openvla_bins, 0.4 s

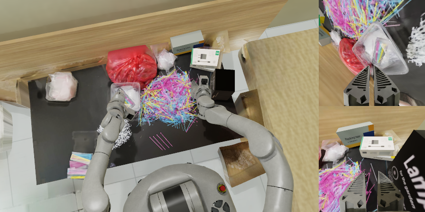R 222 -134 1457, 4 -43 90, 100 5 -2, 45. L -216 -73 1388, -7 -45 89, -57 75 33, 13. Camera 1416, 0 -23 -97

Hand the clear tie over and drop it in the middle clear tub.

129 128 135 128 128 128 100 128 128 128 128 128 128 31
